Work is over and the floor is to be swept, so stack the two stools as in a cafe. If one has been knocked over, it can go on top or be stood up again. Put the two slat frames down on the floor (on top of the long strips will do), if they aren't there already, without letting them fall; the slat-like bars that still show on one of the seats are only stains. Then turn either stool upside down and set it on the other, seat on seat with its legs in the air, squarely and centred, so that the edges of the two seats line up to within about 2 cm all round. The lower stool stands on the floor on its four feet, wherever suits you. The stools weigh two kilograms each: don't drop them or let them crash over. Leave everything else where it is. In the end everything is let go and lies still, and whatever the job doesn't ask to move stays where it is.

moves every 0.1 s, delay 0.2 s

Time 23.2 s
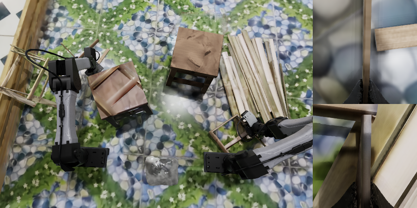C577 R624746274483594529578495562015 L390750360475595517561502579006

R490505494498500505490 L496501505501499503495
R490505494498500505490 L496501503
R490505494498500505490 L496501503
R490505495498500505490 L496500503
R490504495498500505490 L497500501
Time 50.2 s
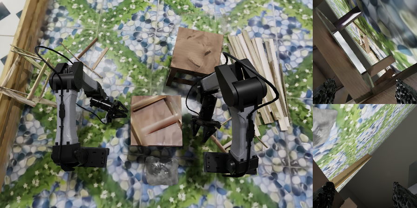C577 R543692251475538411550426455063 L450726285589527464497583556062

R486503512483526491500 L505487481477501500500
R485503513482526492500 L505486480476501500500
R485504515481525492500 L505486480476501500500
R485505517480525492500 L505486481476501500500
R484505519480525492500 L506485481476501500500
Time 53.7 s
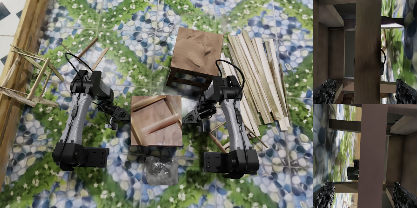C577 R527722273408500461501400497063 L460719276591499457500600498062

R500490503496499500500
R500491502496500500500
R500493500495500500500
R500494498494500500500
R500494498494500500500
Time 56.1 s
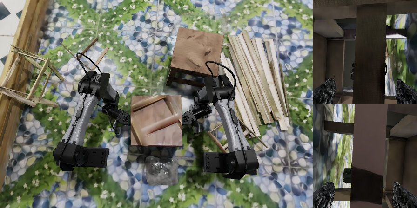C577 R520721271409500458502400497063 L466719269588498453500600496062

R491497498497502500500 L512501507502496500500
R491497497497502500500 L512500507502496500500
R491497497497502499500 L512500508503496500500
R493497497496503499500 L511500508503496500500
R496497498496503499500 L508500509503496500500
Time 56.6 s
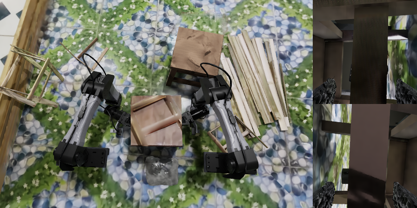C577 R516721270409500458502400496063 L468720268588498453500600496062

R498498501498502500500 L507499512503496499500
R499498502 L505499514504496499500
R499498501 L505499513504496499500
R500498501497501499500 L505498513503496499500
R500498501497501499500 L505499513503496499500
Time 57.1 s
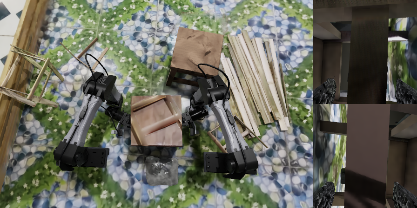C577 R515720270409499459502400497063 L469720267588498453500600496062

R500498500497501499500 L504499512503497499500
R500498500497500499500 L503498509503498500500
R500498499 L502498506
R500498499 L502498506
R500498499 L501499502
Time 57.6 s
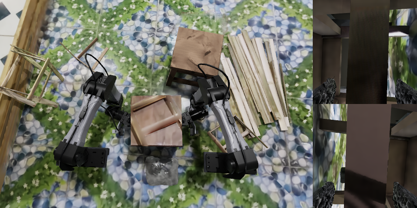C577 R515720270408499460502400497063 L470720269590499456500600497062

R500498499
L499501497
L499500497
hold
hold
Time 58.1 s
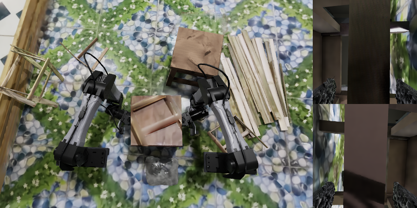C577 R515720269408499460501400499063 L471720270590499457500600499062

hold
hold
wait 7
R500499501500500500460 L500500500500500500460
R500499501500500500460 L500500500500501500460
R500499501500500500460 L500500500500500500460
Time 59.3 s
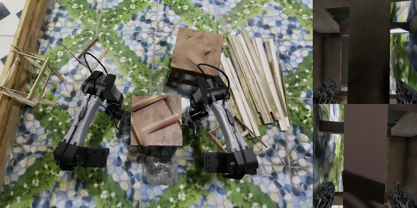C577 R515720269408499460501400499045 L471720270590499457500600498044

R500499501500500500470 L500499500499500500470
R500499501500500500470 L500498500499500500471
R500499501500501500470 L500499501499500500471
L500499501
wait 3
R500488501 L500488500
R500478501499500500490 L499477500
R501461504 L501460504
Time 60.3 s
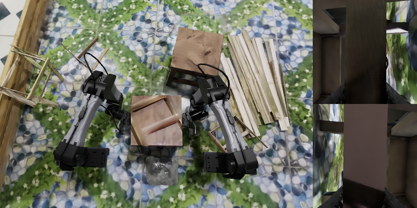C577 R515720269408499460501400499030 L471720270590500456500600499030

R502447510500500500490 L502446508500500500490
R506440515503502501490 L507439517503502500490
R511440518507503501490 L512438524506504500490
R516443519510505500490 L517441527509506500490
R519446517512506500490 L521444527511506500490
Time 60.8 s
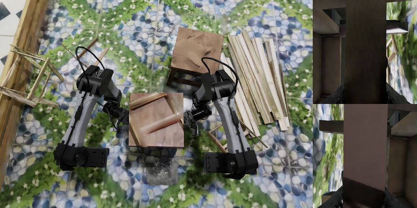C577 R516704271407500463501400496030 L472704273589501454501600503030

R520450515514506499490 L522448524512507500490
R519453513514506498490 L522451522513507499490
R518456511515505497490 L521454519513507499490
R518457511516506497490 L521456519514507498490
R518457512516506496490 L521456520515507498490
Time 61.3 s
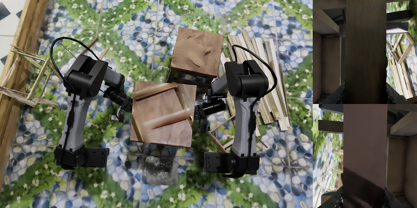C577 R524683276404508472499402478030 L480684282584508447504598520030

R517457512517507496490 L520456519515506498490
R516457514517507496490 L519455521515506498490
R515457516517507496490 L518455522516505498490
R514459519517507497490 L517456525516504498490
R513459521517508498490 L515455525515503498490
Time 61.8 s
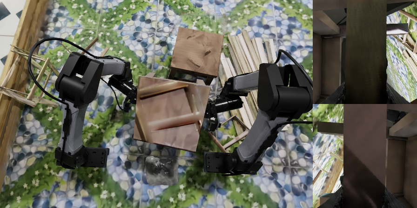C577 R532668279404522481489412454030 L488670289580516442514588545030

R512459523517508499490 L514455526515502499490
R510459523517509500490 L513454526515502499490
R509458525517508501490 L512453525515501499490
R508457528518508502490 L511452525515500498490
R507456530519508503490 L509452525515498497490
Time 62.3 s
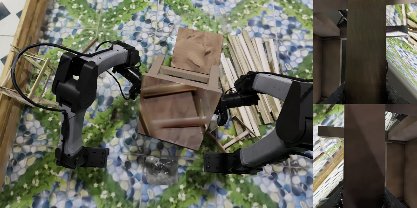C577 R538658284407536492479430432030 L495660298576528441525571566030

R506455532520507503490 L508451526516497496490
R506454534522507503490 L508450528517497495490
R506453537524506503490 L509449530519496494490
R506453538526506503490 L509449532519495492490
R506453539526505504490 L509449531520495491490
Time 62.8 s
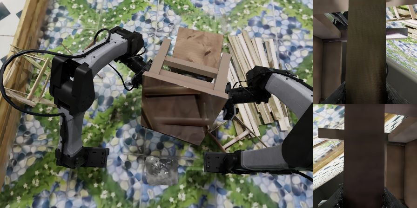C577 R541650289410543502473448419030 L499651305574539445531553579030

R507454541528504504490 L510449533521495490490
R508453543529504503490 L510449535522495488490
R508453545532503503490 L511449537524495487490
R509453546533503503490 L512448538525495486490
R510453548535502503490 L513448539526495485490
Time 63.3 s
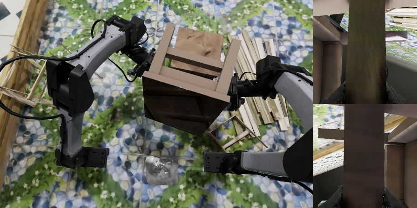C577 R544644296414549512470468410030 L502646312575546453535532588030

R510452550536501503490 L513446541527496484490
R511450551538501502490 L514445542529496483490
R512449552539500502490 L515444543530497482490
R513449553540500501490 L516446544531497480490
R514448554541499501490 L517445544531498480490
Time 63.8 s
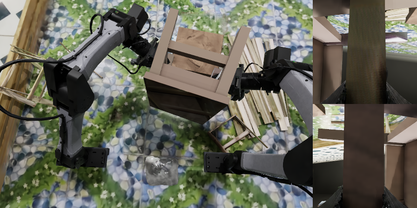C577 R548642305417551523469491405030 L505643321578551465536510593030

R514447556543498500490 L518445546533499479490
R515446557544498500490 L518443547534499478490
R512449550538498501490 L515448540528500480490
R513450550539497501490 L515450539528500479490
R514448552540496500490 L517449541530501479490
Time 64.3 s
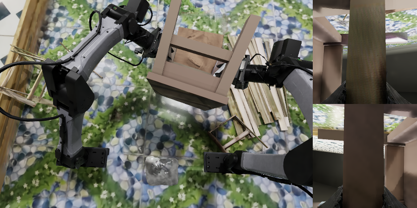C577 R551639314420550534469515406030 L509639330582553477535485592030

R516447556544496499490 L519449545533501477490
R513449551540496500490 L516450540530502478490
R514448552542495499490 L517449541532502478490
R515446553544494498490 L517448542534503477490
R512446549541494499490 L515448538531503479490
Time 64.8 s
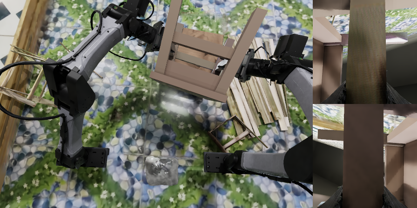C577 R554638320423548542471531410030 L512638337584552485534469589030

R514443552544493498490 L517444540534503478490
R511441546541493499490 L514443534531503479490
R509441541538493500490 L512442530529503480490
R510439544542492499490 L513441533532504479490
R509440541540492499490 L512442530530504479490
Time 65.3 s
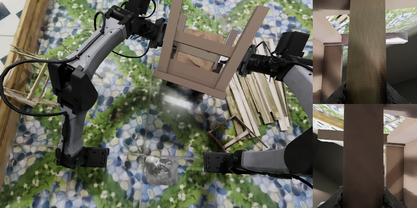C577 R557639326425546547473543414030 L515639342586550492532458585030

R509441539538492500490 L511443528529504480490
R510438543543492498490 L513440532534504478490
R509437541541492498490 L512440529532505479490
R508438539540492499490 L511440528531505480490
R510438542543491498490 L513441530534505479490
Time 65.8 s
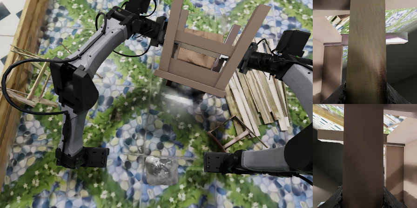C577 R559639330426545550474550418030 L516639346588548496531450581030

R509437540542491498490 L512440528533505479490
R508436538541491498490 L511439526532505479490
R507434534539491499490 L510437522530505480490
R506434531537491499490 L509437520528505481490
R505434530536491500490 L508438519527506481490
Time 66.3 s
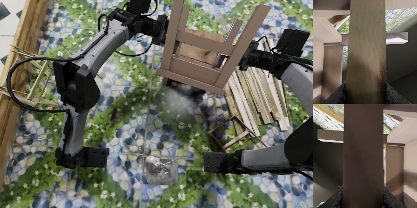C577 R560640333427543553475555420030 L517639349589546499530445578030

R505435530536491500490 L508438519527506481490
R508435536541490498490 L511438524533506480490
R510439540546490496490 L514444528538506479490
R512446541548490494490 L516452530540506478490
R513454539548491493490 L518461529540506479490
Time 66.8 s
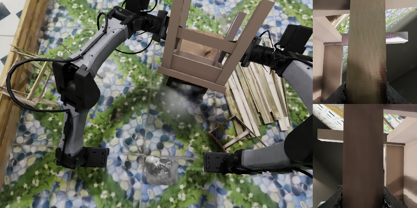C577 R561635338426538556479565427030 L518634353591542505527435571030

R513456537547491492490 L518464528541506480490
R512454536549491491490 L517463527543505480490
R511450534551490490490 L517460526545505480490
R511447533553490489490 L516457524547505479490
R510445531553490488490 L516457522548504479490
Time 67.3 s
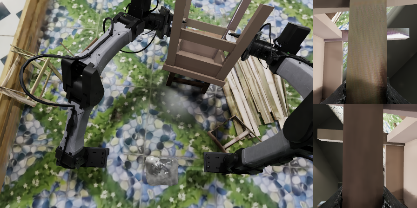C577 R565641348426529561484580443030 L522639362593534512521420556030

R509447527553490488490 L514459519549504480490
R508449524552490487490 L513462517548503481490
R505448517547491489490 L511460512542504483490
R503451513542492489490 L510463508538503484490
R502453509538494490490 L509464505535503485490
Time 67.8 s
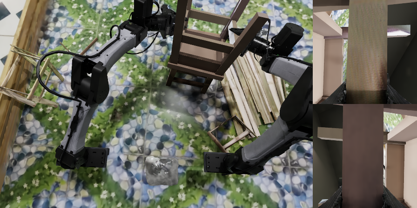C577 R569644357424517563491593465030 L525643368596522518514408535030

R501454508536494490490 L508465504533502486490
R501456507534495491490 L507467503532502487490
R501457507533495491490 L507468503531502487490
R500459507532495491490 L507470503530502487490
R501461507532496491490 L507472503529501487490
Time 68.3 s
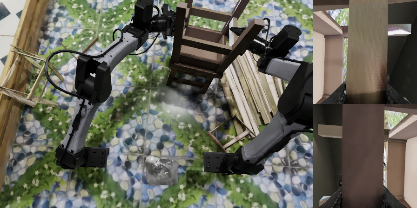C577 R570646359423512562493596473030 L526645370597517519512404527030

R500461506530497491490 L507471502528501488490
R500460506529497491490 L506469501527501489490
R500459505527498492490 L506468501526501489490
R500459505527498492490 L506468501525501489490
R500459505527498492490 L506467501525501489490
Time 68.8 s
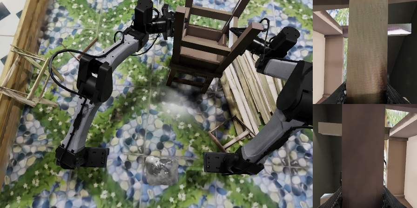C577 R570647359422510561495597478030 L526646370597515519510403523030

R500459505526498492490 L506467500525501490490
R499459505526498492490 L505466500524501490490
R499458504525499493490 L504466500523501490490
R499459503524499493490 L503466501523501490490
R499462503522499493490 L502468501521500491490
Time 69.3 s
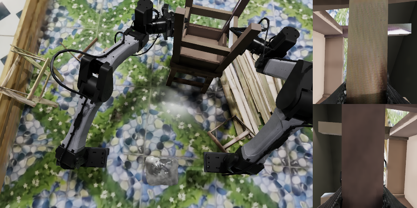C577 R570646360421508561496598481030 L527646371597513520509402520030

R499466502520499494490 L502471500518500492490
R499471501517500495490 L502475499515500493490
R499475500515500496490 L502479498513500494490
R499479500512500496490 L502482498511500495490
R499482500510501497490 L501485498509500496490
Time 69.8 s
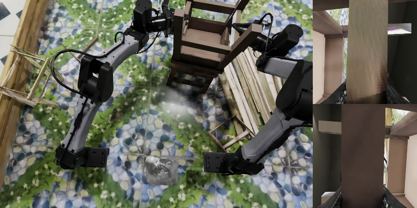C577 R570641361421504561499600492030 L527641372598507521505401509030

R499485500508501498490 L501488498507500496490
R499487500507501498490 L501490498505500497490
R499490500505501499490 L501493498503500497490
R499494500503501499490 L501495499
R500496501 L501497499
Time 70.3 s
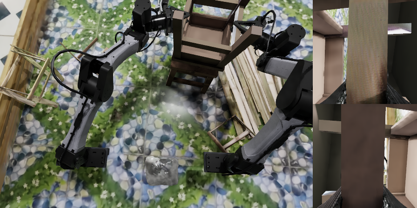C577 R570638361420501560501600500030 L527639372598502521502400502030

R501497501 L501498499
R501498501 L501498499
R501498502 L501498499
R501498502 L501498500
R501498502 L501498500
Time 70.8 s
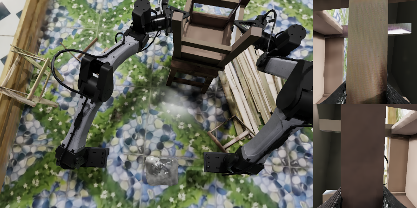C577 R570637360420501560502600501030 L527638372598501521501400501030

R501502502 L501501500
R501506502499501501490 L501505500
R500510502 L500509500498499501490
R500511502 L500509500
R500514503 L500512500
R500518504498501502490 L500516501497499502490
R500523504497501502490 L500519501497499503490
R500523505497501502490 L500520501496499503490
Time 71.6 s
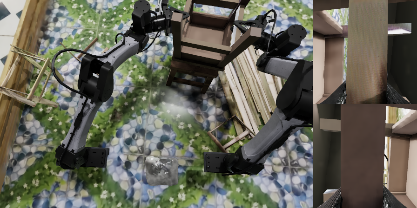C577 R570637360419501559502600502030 L527638371598500521500400500030

R500528505496501502490 L500524501496498503490
R500532506496501503490 L499528501495498504490
R500536506495501503490 L499531502495498504490
R500534506495501503490 L499529502495498504490
R500533506496502502490 L500528502496498504490
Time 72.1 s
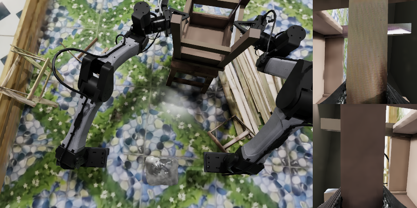C577 R570639360419500558502600502030 L526640371598499521499400500030

R500533506497502502490 L500529503496498504490
R501536506497502502490 L500531503497499503490
R500535506497502502490 L500531503497499503490
R501537506497502501490 L500534503496499503490
R500537506496502501490 L499534503496499503490
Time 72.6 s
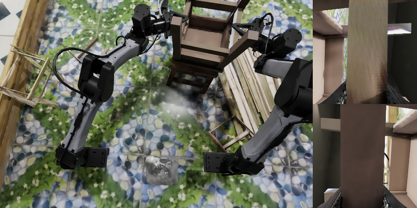C577 R570642360419500558501600502030 L526643371598500522500400501030

R500537506497502501490 L499534502496498503490
R500535505497502501490 L499532502496498503490
R501536505496502501490 L498533503495498504490
R501536505496503501490 L498534503494498504490
R501538505496503501490 L498536503493498504490
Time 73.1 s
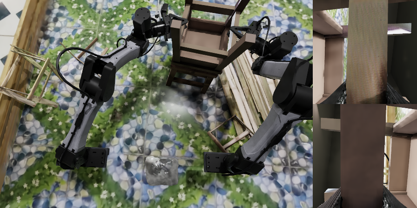C577 R570646360418500558500600500030 L526647371598501522501400502030

R501537504496503501490 L498536504493498504490
R501539504495503501490 L497538504492498505490
R501540504495503501490 L497539504492498505490
R501540503495503501490 L496540504491498505490
R501539503495503501490 L496539504491498505490
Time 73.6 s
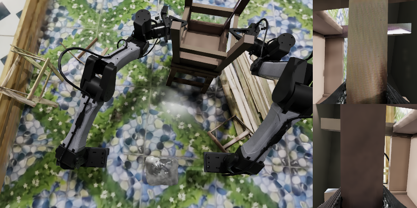C577 R570648360418501558500600499030 L526649371598502522501400504030

R501540503495504501490 L496540504491498505490
R501539503495504501490 L495540504491497505490
R502540502495504501490 L495541504490497506490
R502542502495504501490 L495544505489497506490
R502543502494504501490 L494545505489497506490
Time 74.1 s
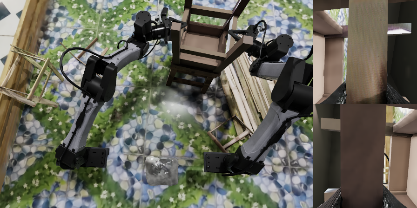C577 R570650360418501558500600498030 L526651371598503522502400505030

R502542502494504501490 L495544505489497506490
R502542502494504501490 L495544505489497506490
R502542502494504501490 L494544505489497506490
R502542502494504501490 L495544505489497506490
R502542502494504501490 L495544505489497506490
R502541502493504501490 L495542505488497506490
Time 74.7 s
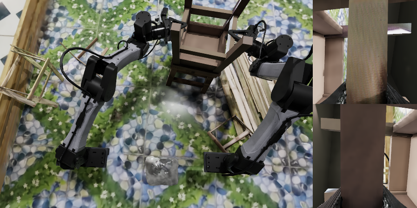C577 R570650360418501558500600499030 L526651371598502522501400504030

R502539502492504502490 L495540505487497507490
R501537501492503502490 L494539505486497507490
R500534501492502502490 L494538504486498507490
R499533500492502502490 L496538502486498506490
R499533500492502501490 L496537502486499506490
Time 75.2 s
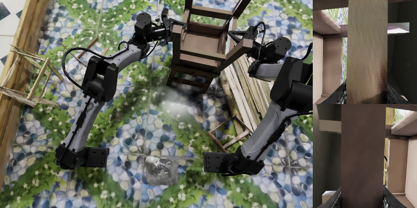C577 R571652360419500559500600500030 L527652371598501522501400501030

R499533500492502501490 L496537501486499506490
R499533500491502502490 L496537501486499506490
R499532500492502502490 L496537501486499507490
R499532500492502502490 L496537501486499507490
R500527499493501501538 L497522502490499504539
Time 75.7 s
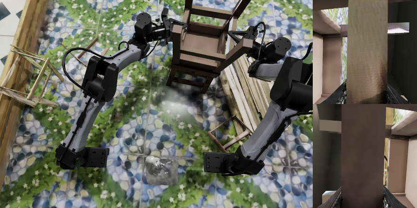C577 R571652360419500559500600501030 L527652371598501522501400501030

R501522497494500501538 L498507502493499502538
R501519496495499501532 L498497503495499501532
R498514493496497500500 L498489503496499500500
R497511492497496500500 L499486502498500500500
R497508493497496500500 L499486502
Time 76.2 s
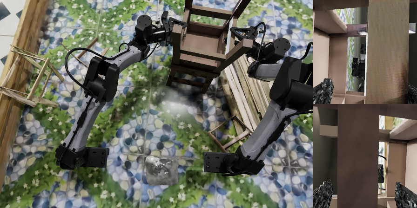C577 R572653362422499562499600500067 L527656370598502522502400503068

R496504493498496499500 L500486501499500499500
R496501493499496499500 L500487501500500499500
R495499493500496499500 L500487501
R507499484500495499500 L486489499
R519500476500495499500 L474490497
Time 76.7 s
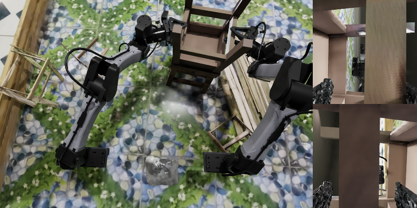C577 R572652362422499563499600500067 L527655370598502522501400500068

R525501469500495498500 L467491494
R500500500500500500500 L500500500500500500500
R500500500500500500500 L500500500500500500500
R490499500 L505499504
R494503495499496499500 L501500502497500501500
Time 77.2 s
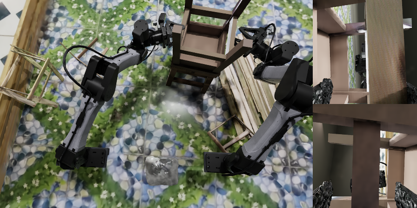C577 R578650362426497567498600502067 L524656370597497523499400494069

R498506493499497499500 L501500501495500501500
R499506493499497499500 L501500501495500501500
R499506492499497499500 L501500501495500501500
R499507492499496499500 L501500501495500501500
R499507492499496499500 L501500501495500501500
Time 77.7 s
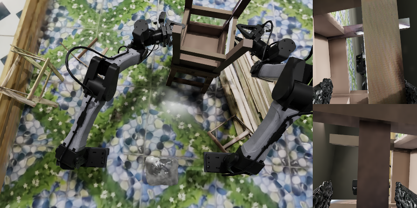C577 R576649363425497566498600502067 L524656370597497523499400492069

R500508491499496499500 L499495501495500501500
R502510490499497499500 L497489500495500501500
R507510487 L491487499495500501500
R511511484 L484485497495500501500
R517512478498498500500 L474485494496500501500
R520511475497498500500 L467484493
